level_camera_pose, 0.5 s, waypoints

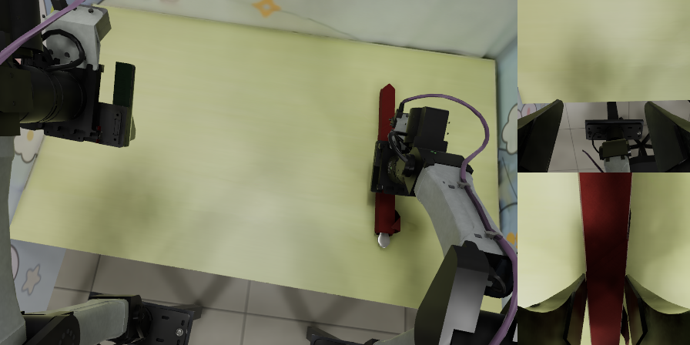R 268 780 226, 5 94 33, 99 -1 -12, 39. L -224 493 232, 10 88 46, 98 -1 -20, 87. Camera 802, 0 95 31, 100 0 0
R567695307505594533599499488039 L444623308510588546598499480087

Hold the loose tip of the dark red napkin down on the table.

R567695305504595531599500487034
